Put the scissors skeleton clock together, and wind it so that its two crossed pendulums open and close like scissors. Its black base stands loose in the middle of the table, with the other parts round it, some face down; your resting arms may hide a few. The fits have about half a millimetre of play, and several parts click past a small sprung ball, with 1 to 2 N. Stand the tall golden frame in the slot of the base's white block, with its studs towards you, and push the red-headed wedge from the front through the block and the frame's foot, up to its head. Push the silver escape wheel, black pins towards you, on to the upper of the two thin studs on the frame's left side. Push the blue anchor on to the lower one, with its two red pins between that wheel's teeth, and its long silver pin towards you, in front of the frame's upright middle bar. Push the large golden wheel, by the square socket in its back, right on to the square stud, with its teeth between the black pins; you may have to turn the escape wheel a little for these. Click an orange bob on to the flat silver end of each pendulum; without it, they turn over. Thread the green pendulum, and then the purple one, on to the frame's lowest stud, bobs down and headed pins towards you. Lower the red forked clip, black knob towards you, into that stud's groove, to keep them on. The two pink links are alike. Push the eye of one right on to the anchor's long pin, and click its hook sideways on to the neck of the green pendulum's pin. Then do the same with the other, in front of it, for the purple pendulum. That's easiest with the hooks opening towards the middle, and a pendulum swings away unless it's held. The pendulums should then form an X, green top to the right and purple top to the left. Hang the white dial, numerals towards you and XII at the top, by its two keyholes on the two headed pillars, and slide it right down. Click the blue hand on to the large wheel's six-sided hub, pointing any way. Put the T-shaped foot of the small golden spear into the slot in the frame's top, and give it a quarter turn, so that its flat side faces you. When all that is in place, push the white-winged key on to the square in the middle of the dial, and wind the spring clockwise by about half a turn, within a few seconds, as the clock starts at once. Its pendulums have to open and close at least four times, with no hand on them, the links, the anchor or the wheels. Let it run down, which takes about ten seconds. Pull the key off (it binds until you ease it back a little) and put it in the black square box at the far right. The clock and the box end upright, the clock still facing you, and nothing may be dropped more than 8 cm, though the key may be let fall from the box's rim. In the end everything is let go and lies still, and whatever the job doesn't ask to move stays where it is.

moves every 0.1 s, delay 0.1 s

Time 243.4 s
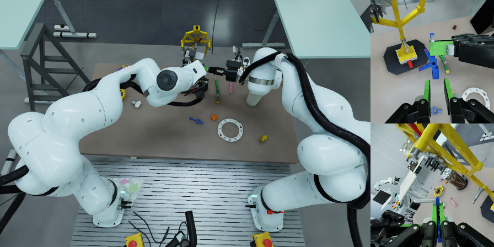C564 R522699421408518534536574558005e605632297 L519701406536573558592480467025e411631295

R499498500 L500503500
R500498500 L500502500
hold
hold
hold
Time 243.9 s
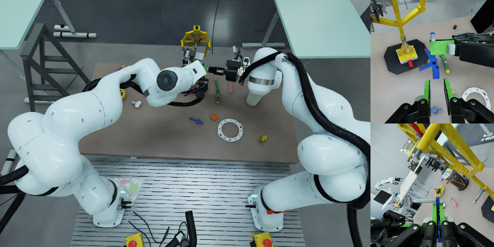C564 R522699421407517534535574558005e605632297 L519702406536573558593480468025e412632295

hold
L503506505
L505511508499499500500
L508515512
L508514513
L506509510
L504507506
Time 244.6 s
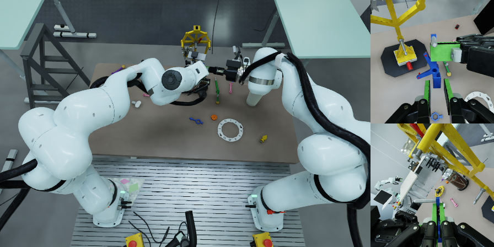C564 R521699421407517534535574558005e605632297 L522708411535574557593480469025e416632299

L502502503
L501502502
L501501502500499499474
L501501501500499499474
L500500500501500500476
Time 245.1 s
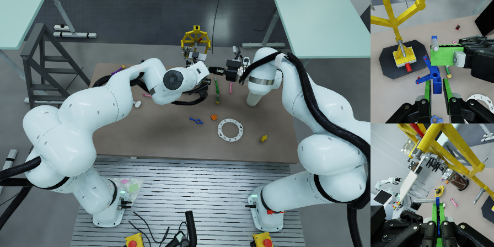C564 R522699421407517534535574558005e605632297 L523709412535574558593479470013e417633301

L500500500501501500486
L500500500500500500487
L500500500500500500487
hold
R500500500500500500514
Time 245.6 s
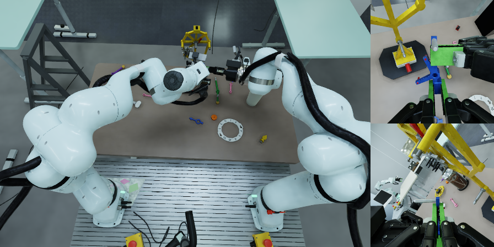C564 R522699421407517534535574558005e605632296 L523709412535573558593480469013e418633301

R500500500500500500510
R506499498500500500509
R513498496
R526498493499501497500
R533499493498502493500
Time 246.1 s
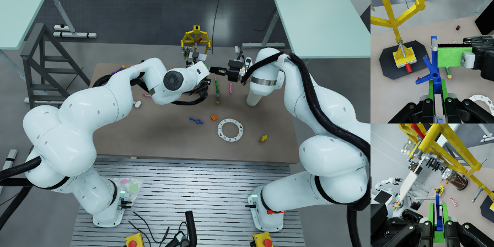C564 R527698420408518535536573558015e606632293 L523710412535573558593480469013e417633301

R541506498495506484500 L496498502503501504490
R545513504493509477500 L491497505506502509490
R546517508491511472517 L485495507511503516490
R543517508490510471517 L483495508513504520490
R543518509490511469513 L482495508515505523490
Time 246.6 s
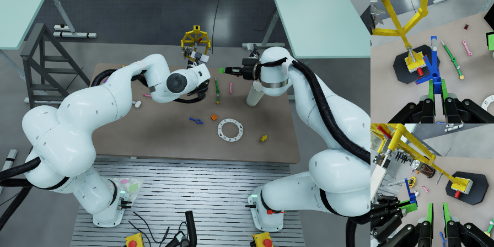C564 R550704421429556542570559540028e609631284 L518708414523571567593505463013e417633300

R542515510490512469500 L483495509516506524490
R544515509490512469500 L483495509517505525490
R546516509490512469500 L484495508517505525490
R548516511491512471500 L485495507517505525490
R545515512492511474500 L485497507516506524490
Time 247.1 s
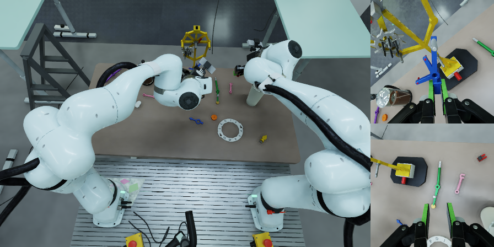C564 R572713425476589539597519516032e606631285 L509706419503552585574556463013e418633300

R535511510494507481500 L484497508516506525490
R526508508496505487500 L485497508517506525490
R512503505499502495500 L485496507517506525490
R504501502 L485497507517507525490
L483496508516506525490
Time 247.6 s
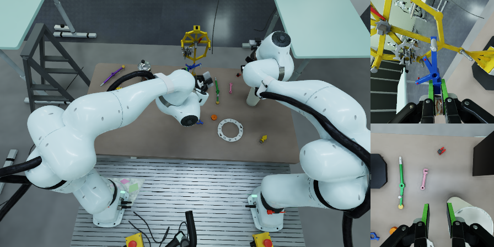C564 R584717427497594534600501507032e605631291 L501704424496522597535592480013e419633300

L482495509516506524490
L486497512513505520490
L490498516510504516490
L494500519505502508490
L498501518
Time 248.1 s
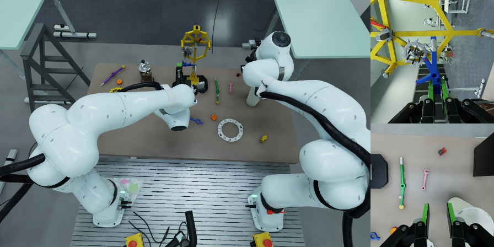C564 R583717427497594534600501508032e605631291 L494702431500500600503600500013e420634302

L501500510
L501500503
hold
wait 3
L499501501500500497490
L500502503501500494490
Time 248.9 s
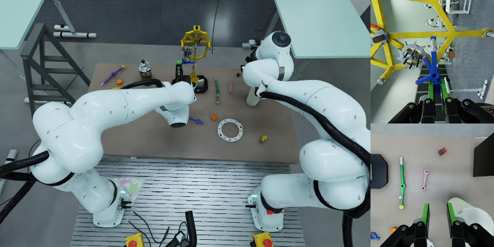C564 R583717427497594534600501508032e605631291 L495702434500500600505600500013e422634304

L500502506501500496490
L501502508
L500501507
L500500507
L500501507
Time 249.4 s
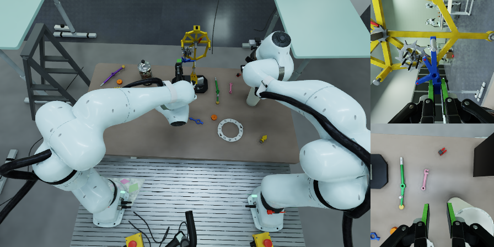C564 R583717427497594534600501508032e605631291 L495702436500499600509600501013e423635306

L501501507
L500500508
L500500508
L500500508
L500500508
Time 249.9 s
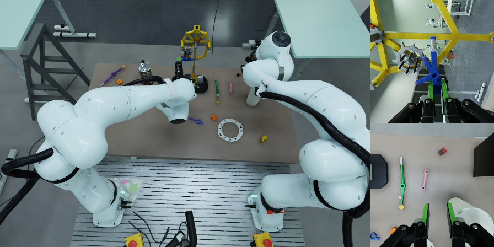C564 R583717427497594534600501508032e605631291 L495703439500499600509600501013e424635307

L500500508
L500500507
L500500506
L500500505
L500500504
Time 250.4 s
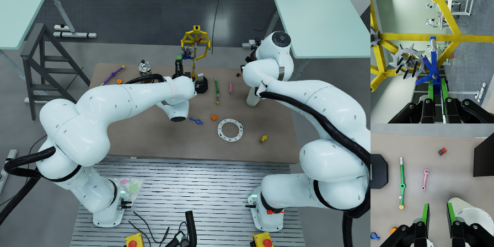C564 R583717427497594534600501508032e605631291 L495703442500499600509600501013e424636308

L500500503
hold
hold
L500500500500500500514
L500499499500500501509
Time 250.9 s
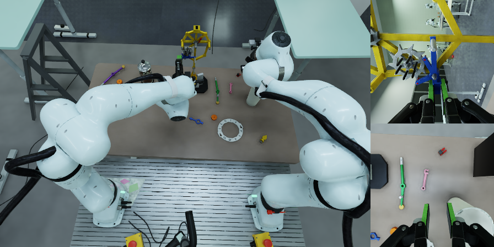C564 R583717427497594534600501508032e605631291 L495703442500499600509600501013e424636308

L500499493500500501509
L501500486
L499501475
L498501470
L488505473497497497500
